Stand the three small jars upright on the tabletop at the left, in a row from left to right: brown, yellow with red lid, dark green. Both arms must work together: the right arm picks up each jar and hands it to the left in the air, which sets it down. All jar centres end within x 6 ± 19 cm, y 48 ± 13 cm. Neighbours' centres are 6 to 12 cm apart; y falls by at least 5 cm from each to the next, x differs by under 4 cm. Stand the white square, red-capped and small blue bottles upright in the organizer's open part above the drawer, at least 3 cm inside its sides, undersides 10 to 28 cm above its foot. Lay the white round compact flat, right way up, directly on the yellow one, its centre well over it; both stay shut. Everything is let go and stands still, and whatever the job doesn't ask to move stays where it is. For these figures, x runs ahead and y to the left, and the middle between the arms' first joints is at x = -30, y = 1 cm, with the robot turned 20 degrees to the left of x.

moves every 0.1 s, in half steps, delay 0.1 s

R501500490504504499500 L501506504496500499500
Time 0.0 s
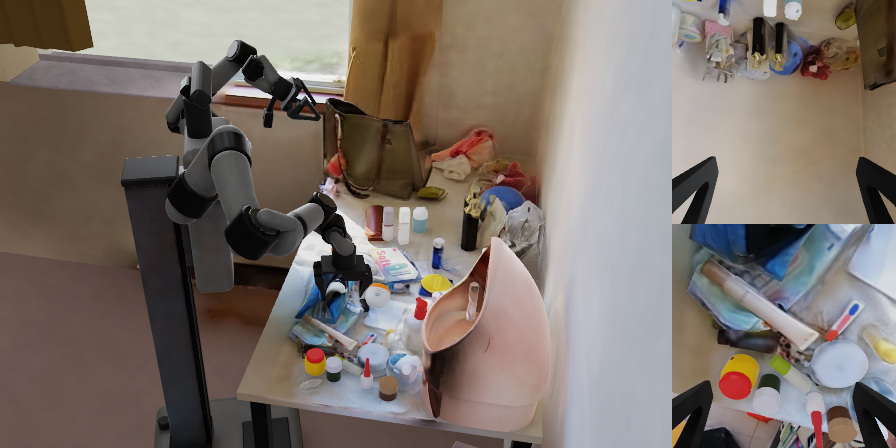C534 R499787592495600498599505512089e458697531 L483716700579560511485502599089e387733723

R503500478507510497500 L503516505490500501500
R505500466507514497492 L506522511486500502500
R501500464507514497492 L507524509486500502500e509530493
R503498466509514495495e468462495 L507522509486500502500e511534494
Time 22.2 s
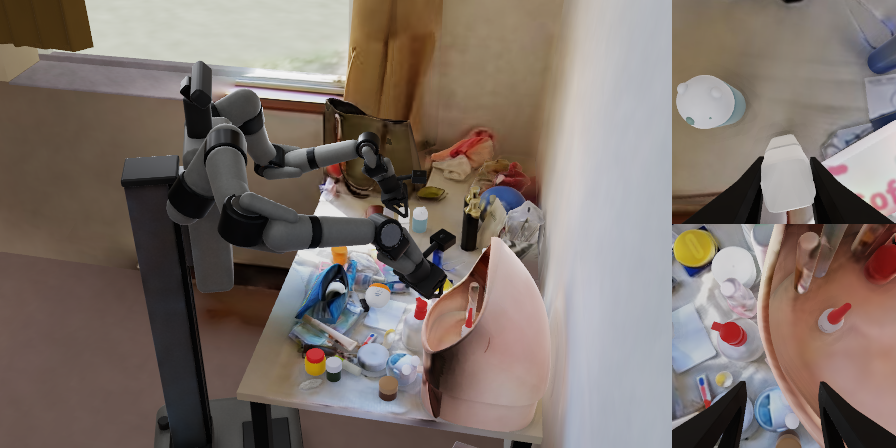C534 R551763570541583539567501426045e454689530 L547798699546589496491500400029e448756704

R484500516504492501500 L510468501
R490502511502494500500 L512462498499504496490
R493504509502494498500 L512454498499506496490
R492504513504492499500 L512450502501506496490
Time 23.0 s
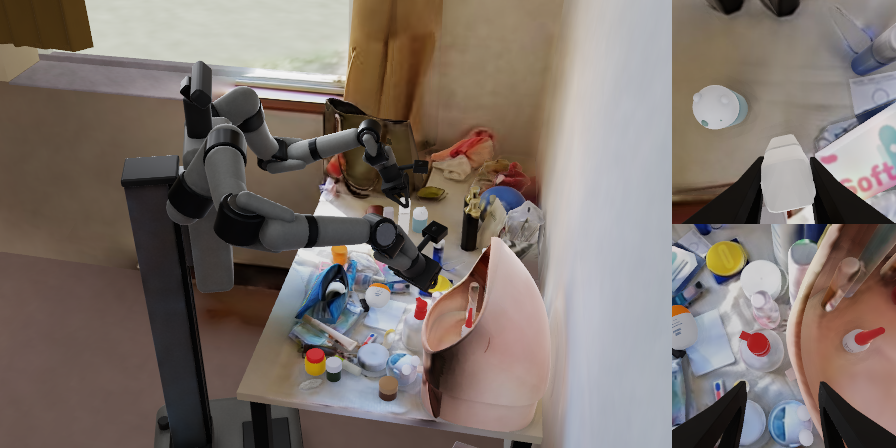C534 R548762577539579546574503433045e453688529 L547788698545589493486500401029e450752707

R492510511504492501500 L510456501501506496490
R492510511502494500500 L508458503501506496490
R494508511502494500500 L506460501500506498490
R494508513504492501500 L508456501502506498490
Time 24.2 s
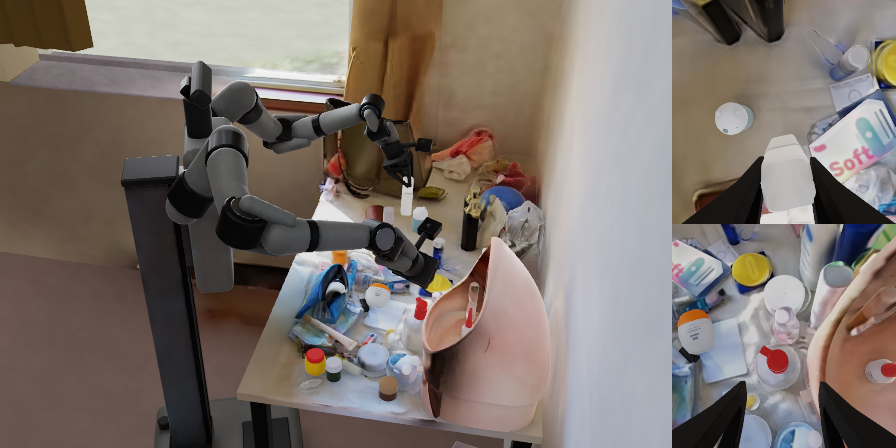C534 R547763584535575556582504443045e454690529 L548771697544589488475500403029e454739714

R490512529506488499500 L505464493501510496490e498446526
R491510521506490501500 L505470491503510496490
R491510523506488501500 L504484488503512496490
R492510525506488499500 L500490476500516498490
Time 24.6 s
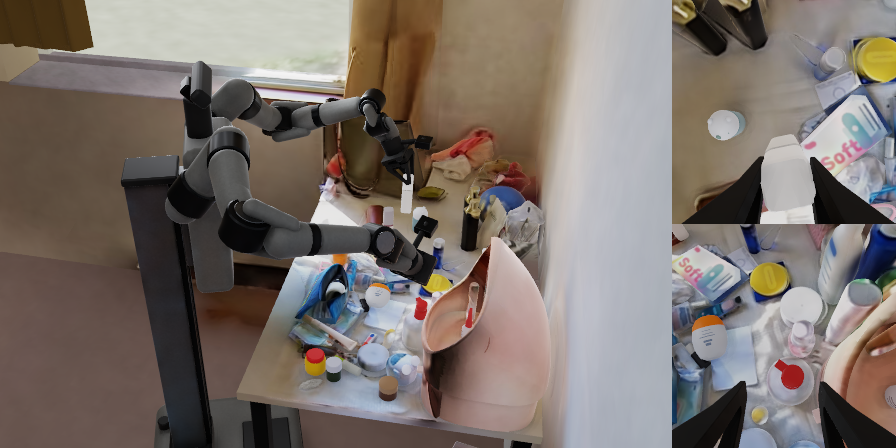C534 R545764589531572562587506450045e455692529 L548767693543589483466499406029e453731718

R495510523504490499500 L501488478503514496490e495452518
R495510518504492499500 L506482487503512494490e497448518
R495510518504490499500 L504478484503512494490
R495510518504490501500 L503484490503512496490
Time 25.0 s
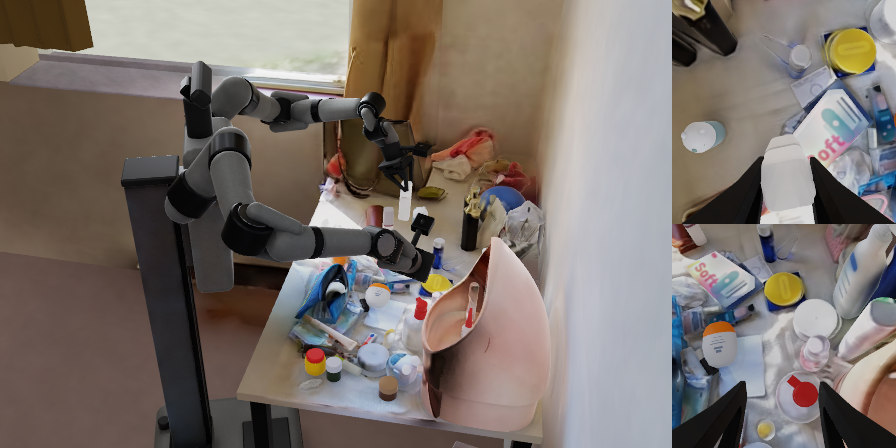C534 R544765594528569567590506456045e456694530 L546768686540589478455498411029e453725720

R495510519504490501500 L503488480503514496490
R497506524506488499500 L502488476501516496490
R497506520505490497500 L503484480501514494490e499460506
R495508518504490499505 L503482478503514494490e499460506
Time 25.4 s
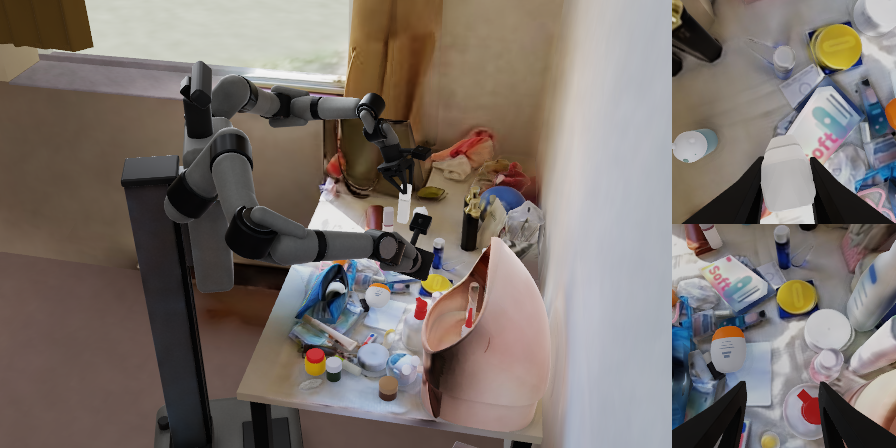C534 R544767598523567571593507463045e458696530 L545768682538589475447498415029e453721721

R495508519504490499505 L503482478501514496490
R497506522506490499500 L503484476501516496490
R497506522506490499500 L501488478503516496490
R497506518504490499500 L501488480501514496490
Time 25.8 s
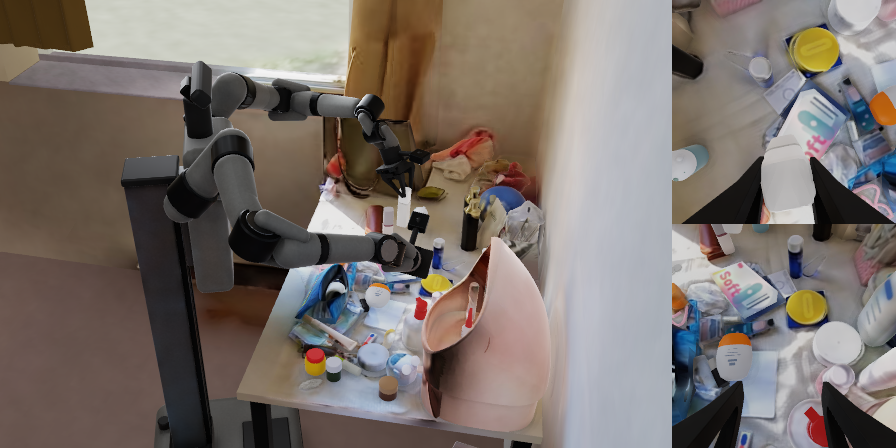C534 R543767602520564574595507469049e459698531 L544767676535589471438498421029e453716721

R495508518504490499500 L503486478501514494490
R495508519504490499500 L503486476501514494490
R495508521504490499500 L500486472501516496490
R497506522506488499500 L502486470501518496490
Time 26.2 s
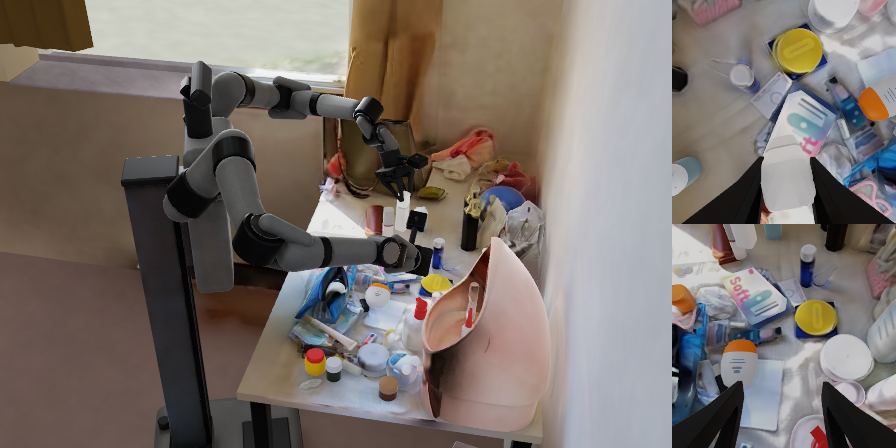C534 R542768606516561577597507475049e461701531 L543768672532589467431498427029e454715721

R497506520506490499500 L502484472501516494490
R497508518504490499500 L502484470501516494490
R495508519504490499500 L503486468501518496490
R497506522505490497500 L501486466501518496490
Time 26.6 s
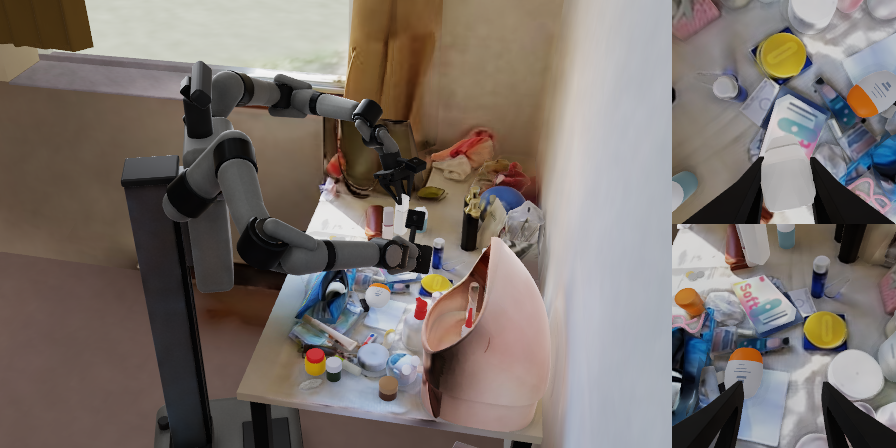C534 R541769610511558581598506482049e463704532 L541768667529589465424499435029e455713720

R495508521505490497500 L503484466501518496490
R495508519504490499500 L502488472501516496490
R495508519504490499500 L502488470499516496490
R497506520506490499500 L502488472501516496490
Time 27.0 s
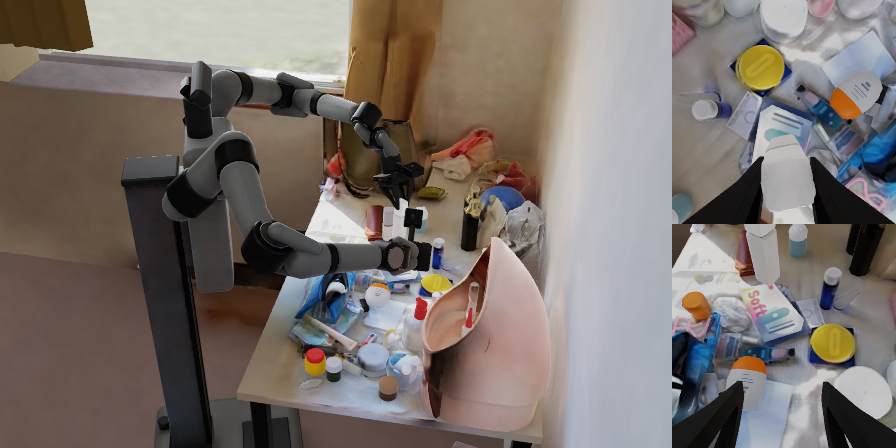C534 R541770614507555583599505488049e465707533 L540767660525589461417499444028e456711719

R495506521506488499500 L500488470501516496490
R495508521504488499500 L503488468501516496490
R495508519504490499500 L504488472501516496490
R495506519504490499500 L502490472501516496490
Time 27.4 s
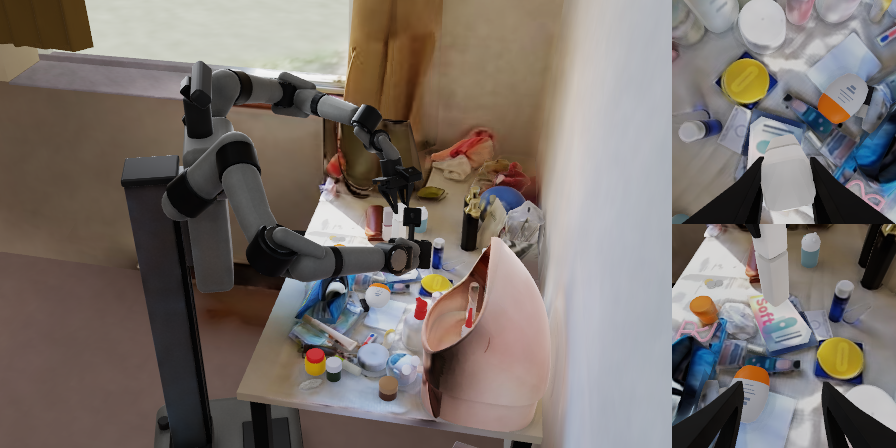C534 R540771618502552585600504495049e467710535 L539767654521589459412499453028e458710717

R495508518504490499500 L502490472501516496490
R495508519504490499500 L502490472501516496490
R495508519504490499500 L502490472501516496490
R495506519504490499500 L503490476501514496490
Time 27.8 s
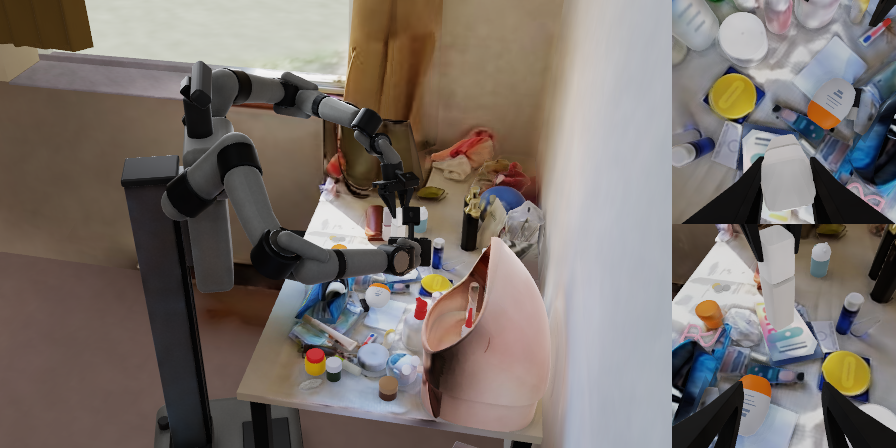C534 R539771622498550587600503501049e468712536 L538767649517589457408499461028e459709716

R498504512504494499500 L504490484500510498490
R499506510502494498500 L504490486500510498490
R497506508502494500500 L504490484501510496490
R497506510502494500500 L503492482501510496490e505502495
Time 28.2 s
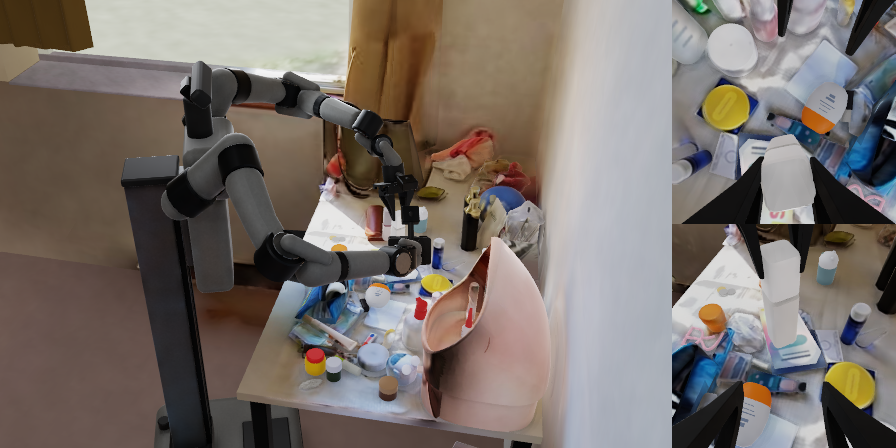C534 R539772625494547588600501506049e470715538 L537767645514589455405499469028e460709714

R496504512502494498500 L503492482501510496490
R499504508 L500494484500510498490
R497504508502494500500 L500494484498508498490
R497504506 L502492484498508498490
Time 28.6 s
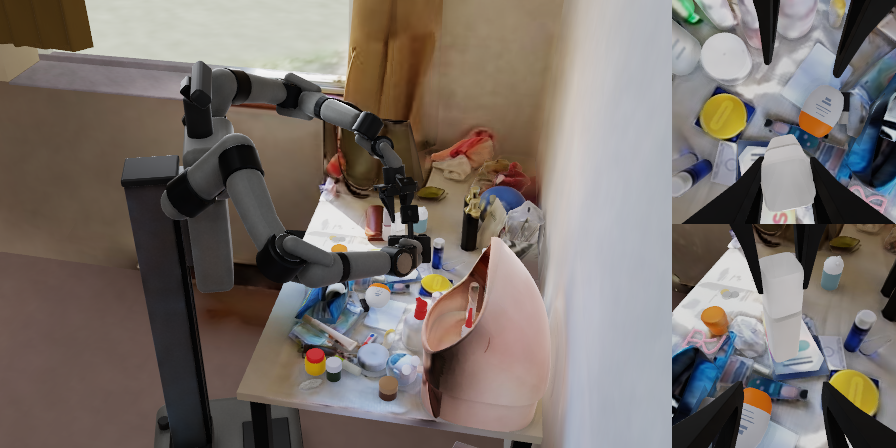C534 R538772627492546588600501509049e470717539 L537767643511589455403499474028e461709713

R497506506502496500500 L502494488500508498490
R497506506 L502496488500508498490
R497506506502496498500 L503492490501508496490
R497504506 L505492493501506496490
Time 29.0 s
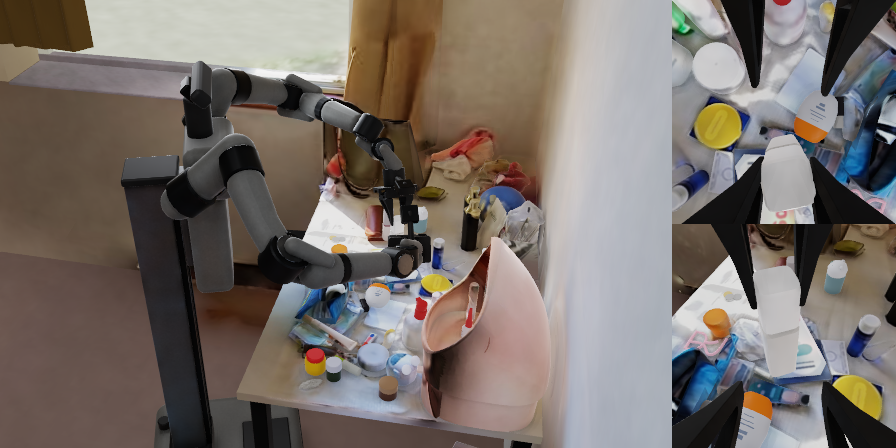C534 R538773628490545589599500511049e471718539 L536767640509588454402499478028e462709712

R499504504500496500500 L505492493503506496490
R499504504 L503492490502506498490
R499504504500496500500 L503492490500508498490
R497504504 L503492490501508496490
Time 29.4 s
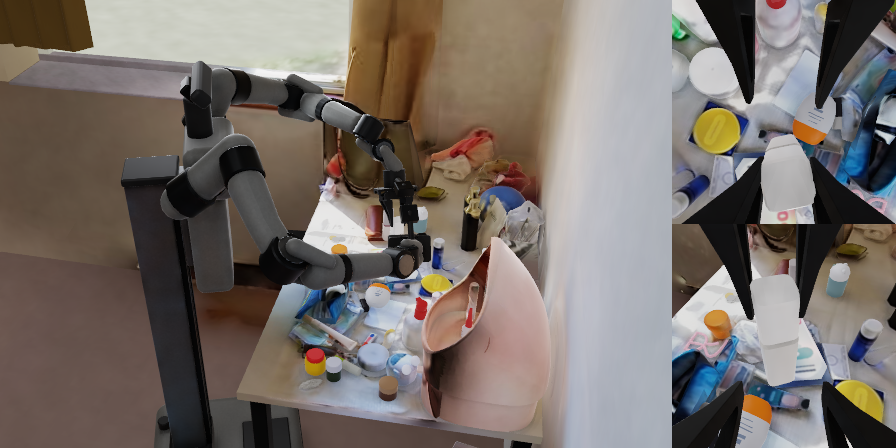C534 R538773629489544589599500513049e472719540 L535767638508588454402499481028e463709712

R497504504500496498500 L503494492501506496490
R497504504 L503492490501506496490
R498504502 L505492493500506498490
L505492497
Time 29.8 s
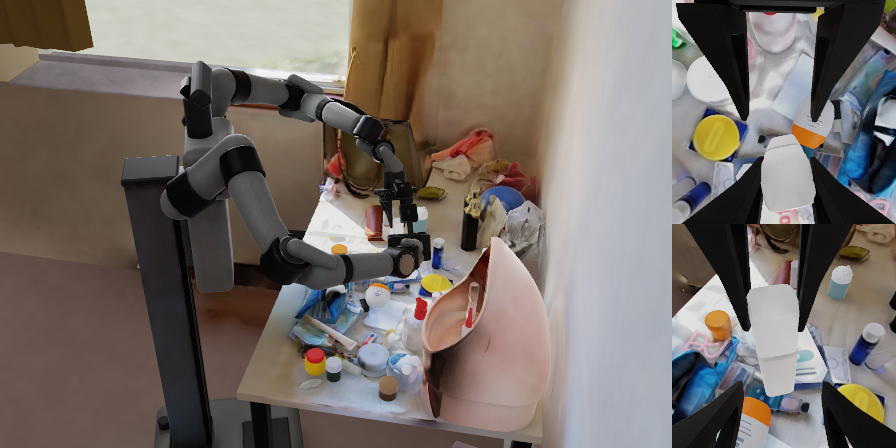C534 R538773630488544589599499514049e472720541 L535767637507588454401499484028e463709711

R500504498 L506494501
R500504498 L506494501
L504494501
L506492501
